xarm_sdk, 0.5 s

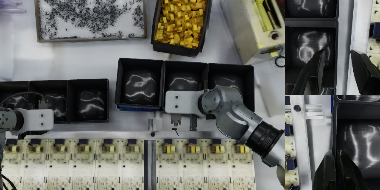R 306 -82 141, 10 36 -93, 99 -4 10, 3. L 266 282 88, 12 -37 -92, -99 -6 -10, 34. Camera 147 8 886, 25 2 -97, 3 -100 -1
right.set_servo_cartesian([306.5, -81.7, 141.3, 174.1, -21.5, 90.0])
right.set_gripper_position(33)
left.set_servo_cartesian([265.8, 282.2, 87.8, -173.6, -21.8, -88.8])
left.set_gripper_position(354)

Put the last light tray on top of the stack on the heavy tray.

right.set_servo_cartesian([319.4, -74.7, 110.0, 174.2, -21.7, 91.8])
right.set_gripper_position(0)
left.set_servo_cartesian([270.1, 282.3, 51.5, -173.7, -22.2, -88.7])
left.set_gripper_position(147)
